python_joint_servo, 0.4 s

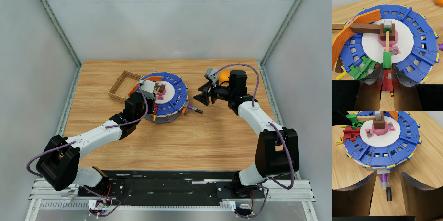R joints 6 88 59 0 -53 -24, 387 -128 186, 42 85 -31, 90 -45 0, 47. L joints -37 80 46 15 -14 -4, 366 84 168, 88 -35 -34, -37 -93 -1, 14. Camera -142 -3 941, 50 2 -86, 2 -100 -2
right.servo_j([0.106, 1.531, 1.030, 0.003, -0.926, -0.419])
right.gripper.move(0.047)
left.servo_j([-0.650, 1.397, 0.795, 0.264, -0.249, -0.066])
left.gripper.move(0.014)

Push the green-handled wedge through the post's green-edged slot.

left.servo_j([-0.640, 1.433, 0.837, 0.251, -0.240, -0.059])
left.gripper.move(0.000)
